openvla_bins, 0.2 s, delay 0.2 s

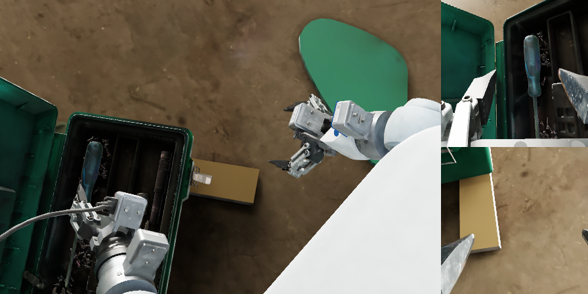R 103 -21 1071, -62 -1 79, 30 -93 22, 101. L -198 75 945, -33 -51 79, 82 25 51, 62. Camera 1188, 0 -25 -97

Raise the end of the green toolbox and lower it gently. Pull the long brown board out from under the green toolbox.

124 142 134 127 133 122 255 128 115 133 117 123 153 152
